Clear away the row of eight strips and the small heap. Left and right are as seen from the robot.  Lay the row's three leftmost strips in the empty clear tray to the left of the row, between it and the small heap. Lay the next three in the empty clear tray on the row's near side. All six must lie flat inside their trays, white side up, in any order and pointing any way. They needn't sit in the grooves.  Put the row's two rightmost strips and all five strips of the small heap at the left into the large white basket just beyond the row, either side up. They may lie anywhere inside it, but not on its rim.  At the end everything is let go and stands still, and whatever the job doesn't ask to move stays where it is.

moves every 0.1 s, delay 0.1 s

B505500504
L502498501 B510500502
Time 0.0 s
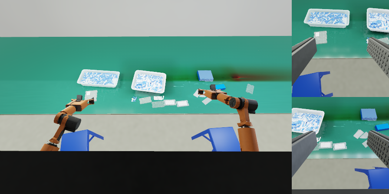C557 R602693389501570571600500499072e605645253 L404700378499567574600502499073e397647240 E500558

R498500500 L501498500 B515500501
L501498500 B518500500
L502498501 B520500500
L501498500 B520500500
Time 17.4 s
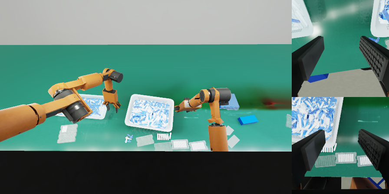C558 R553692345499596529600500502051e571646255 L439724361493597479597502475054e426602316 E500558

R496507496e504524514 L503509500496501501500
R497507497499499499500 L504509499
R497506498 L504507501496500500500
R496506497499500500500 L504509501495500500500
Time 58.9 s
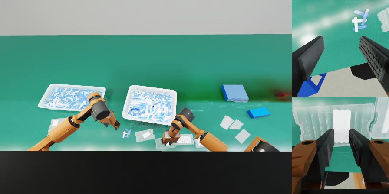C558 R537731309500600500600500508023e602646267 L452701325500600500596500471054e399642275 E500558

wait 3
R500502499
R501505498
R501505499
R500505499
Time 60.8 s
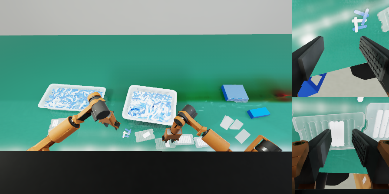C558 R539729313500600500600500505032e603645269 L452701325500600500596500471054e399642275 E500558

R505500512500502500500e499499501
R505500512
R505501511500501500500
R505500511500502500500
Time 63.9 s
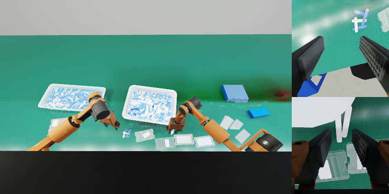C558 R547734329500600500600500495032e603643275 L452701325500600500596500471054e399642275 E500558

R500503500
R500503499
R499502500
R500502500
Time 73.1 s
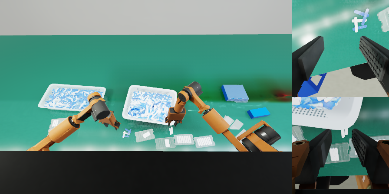C558 R543712333500600499600500499032e600639283 L452701325500600500596500471054e399642275 E500558

R505506488
R504506488
R503504492e501505490
R501508497500499500500
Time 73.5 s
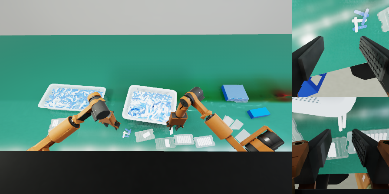C558 R545715328500600499600500499032e603641279 L452701325500600500596500471054e399642275 E500558

R500512500
R500513500
R500513500
R500512500
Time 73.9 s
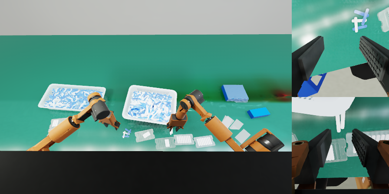C558 R546720328500600500600500499032e603642276 L452701325500600500596500471054e399642275 E500558

R500510500
R500508500
R500507501
R500507501
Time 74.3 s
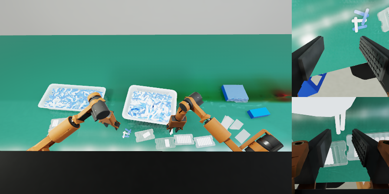C558 R546724328500600500600500499032e602643276 L452701325500600500596500471054e399642275 E500558

R499507501
R499506501
R500505501
R500505501
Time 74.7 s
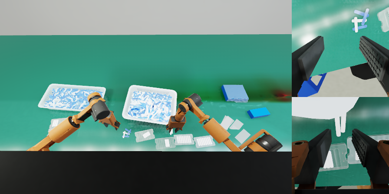C558 R546727328500600500600500499032e602643275 L452701325500600500596500471054e399642275 E500558

R499505501
R499504501
R500504500
R500504501
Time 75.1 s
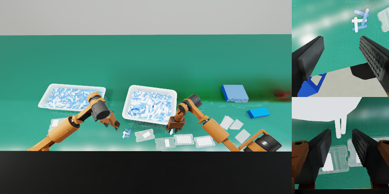C558 R546729329500600500600500499032e601643275 L452701325500600500596500471054e399642275 E500558

R500504500
R500504500
R500504501
R499504501
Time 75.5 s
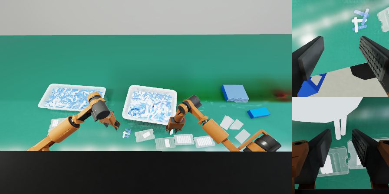C558 R546731329500600500600500499032e601643275 L452701325500600500596500471054e399642275 E500558

R499504501
R500504501
R500502500
hold
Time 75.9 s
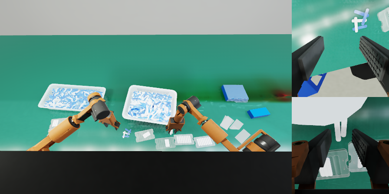C558 R546733329500600500600500499032e600643275 L452701325500600500596500471054e399642275 E500558

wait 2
R499502500
R499504500
R499504500500499500500
R499504501
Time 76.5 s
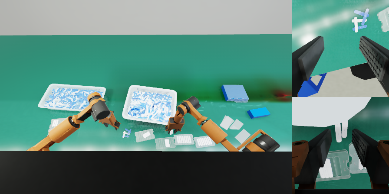C558 R546734329500600500600500499032e600643275 L452701325500600500596500471054e399642275 E500558

R499502500
R499501500
R500502500
R500502500
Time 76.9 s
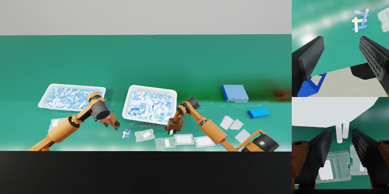C558 R545735329500600500600500500032e599643275 L452701325500600500596500471054e399642275 E500558

R500502500
R500503500
R500503501
R500502500
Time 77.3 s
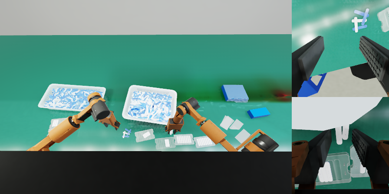C558 R546736329500600500600500500032e599643275 L452701325500600500596500471054e399642275 E500558

R500500500
R500500500
R500500500
R500498500
R501498500
hold
R500499500500500500495
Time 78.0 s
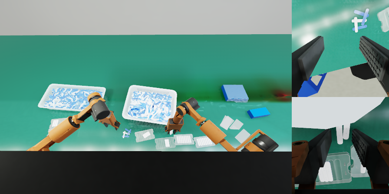C558 R545736329500600500600500500032e599643275 L452701325500600500596500471054e399642275 E500558

R500499499500500500495
R500499500500500500492
R500500500500500500492
R500500500500500500492
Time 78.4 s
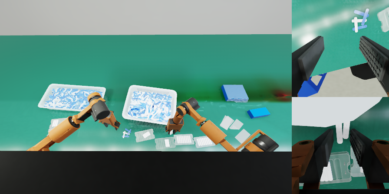C558 R545736329500600500600500500024e599643275 L452701325500600500596500471054e399642275 E500558

R500499500500500500492
R500499500500500500492
R499500500500500500493
R500500500500500500494
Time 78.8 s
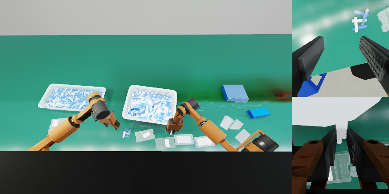C558 R545736329500600500600500500015e599643275 L452701325500600500596500471054e399642275 E500558

R500500500500500500495
R500500500500500500495
R500500500500500500495
R500500500500500500495
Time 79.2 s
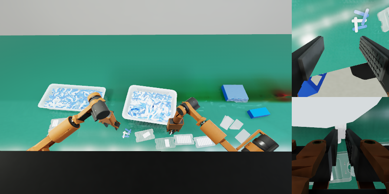C558 R545735329500600500600500500012e599643275 L452701325500600500596500471054e399642275 E500558

hold
R500500500500500500506
hold
R500500499500500500514
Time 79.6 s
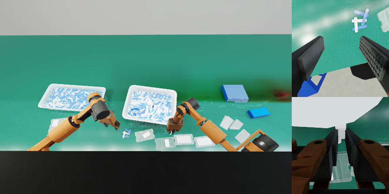C558 R545735329500600500600500500011e599643275 L452701325500600500596500471054e399642275 E500558

R500500500500500500513
R500500500500500500510
hold
hold
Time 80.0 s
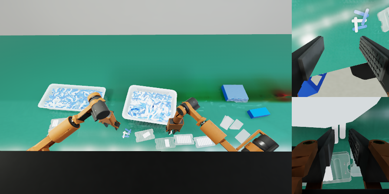C558 R545736329500600500600500500022e599643275 L452701325500600500596500471054e399642275 E500558

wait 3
R500500500
R500500500500500500495
R500500500500500500495
R500500500500500500492
R500500500500500500492
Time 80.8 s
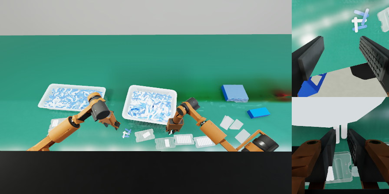C558 R545735329500600500600500500016e599643275 L452701325500600500596500471054e399642275 E500558

R500500500500500500493
R500500500500500500495
R500500500500500500495
hold
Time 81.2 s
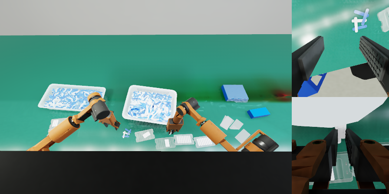C558 R545735329500600500600500500012e599643275 L452701325500600500596500471054e399642275 E500558

R501500500500500500506
hold
hold
hold
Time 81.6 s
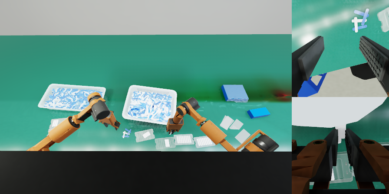C558 R545735329500600500600500500011e599643275 L452701325500600500596500471054e399642275 E500558

R500499500500500500514
R500498500
R500497501500500500514
R498497502500500500507
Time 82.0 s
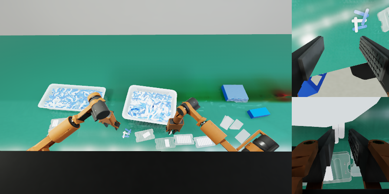C558 R545735329500600500600500500023e599643275 L452701325500600500596500471054e399642275 E500558

R498498502
hold
hold
hold
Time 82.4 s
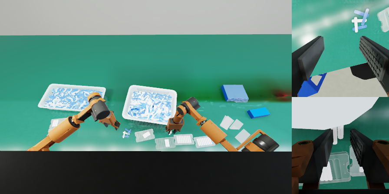C558 R546735329501600500600499500027e599643275 L452701325500600500596500471054e399642275 E500558

R498499500
R496499500
R495500500
R496500500
R497500500
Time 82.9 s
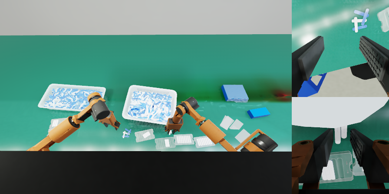C558 R544735329500600500600500500027e598643275 L452701325500600500596500471054e399642275 E500558

R499501500
hold
R500501500
R499502500
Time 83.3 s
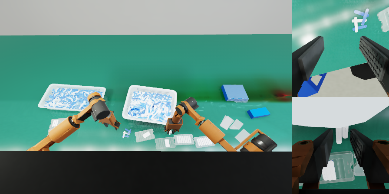C558 R544735329500600500600500500027e598643275 L452701325500600500596500471054e399642275 E500558

hold
R500501501
R500502500
R500500500
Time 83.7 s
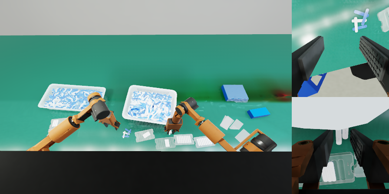C558 R544736329500600499600500500027e598643275 L452701325500600500596500471054e399642275 E500558

R500500500
hold
R500499500
R500498500
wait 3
R501500500500500499496
R501500500500500498500
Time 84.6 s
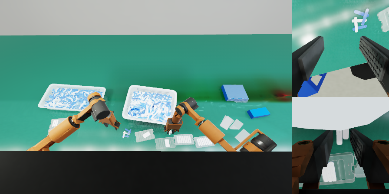C558 R544736329500600500600500500027e598643275 L452701325500600500596500471054e399642275 E500558

R501500500500500498495
hold
R500500500500500500494
R500500500500500500495
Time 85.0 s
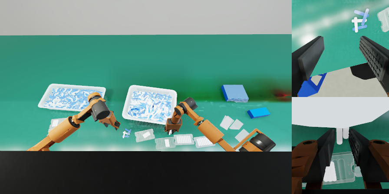C558 R543736329502600500600498500021e597643276 L452701325500600500596500471054e399642275 E500558

hold
hold
hold
hold
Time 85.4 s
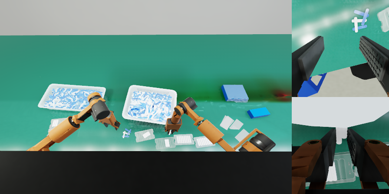C558 R543736329502600500600498500017e597643276 L452701325500600500596500471054e399642275 E500558

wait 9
R500500500500500500495
R500500500500500500495
R500499500500500500493
R500499500500500500495
R500500500500500500494
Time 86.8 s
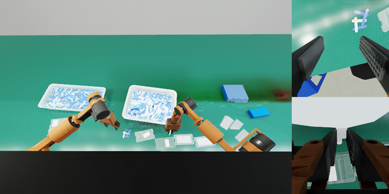C558 R543736329502600500600498500015e597643276 L452701325500600500596500471054e399642275 E500558

R500500500500500500506
hold
hold
hold
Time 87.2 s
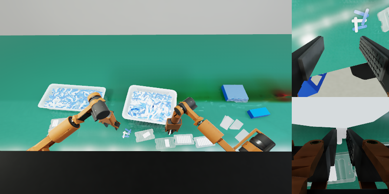C558 R543736329502600500600498500015e597643276 L452701325500600500596500471054e399642275 E500558

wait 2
R500489500500500500509
R500479500
R500468500
R500459500
R497456510
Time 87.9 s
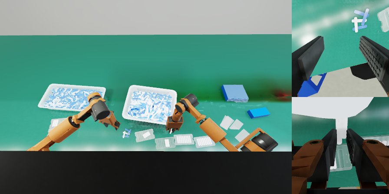C558 R544725328502600500600498500015e598642277 L452701325500600500596500471054e399642275 E500558

R495455518
R494474518
R494493515500500501500
R495499513
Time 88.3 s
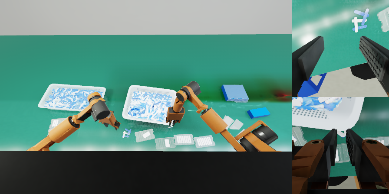C558 R542711335502600500600498500014e597639284 L452701325500600500596500471054e399642275 E500558

R495498514
R495498514
R495499513e491497505
R495499513e491497505
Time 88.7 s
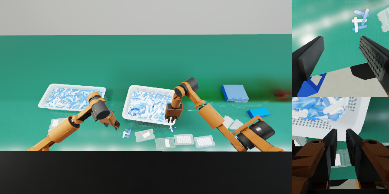C558 R541711340502600499600498500014e594636288 L452701325500600500596500471054e399642275 E500558

R495499512
R496499512
R496500513
R495501513
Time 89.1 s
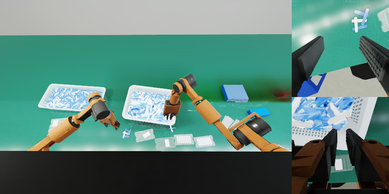C558 R539711346502600499600498500014e591634291 L452701325500600500596500471054e399642275 E500558

R495501512501500501500
R495500511
R496501510
R496500509
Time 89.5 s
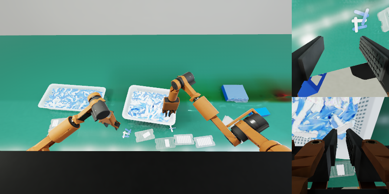C558 R537712351501600500600499499014e588632294 L452701325500600500596500471054e399642275 E500558

R497500508
R498500506
R499503503
R499505502
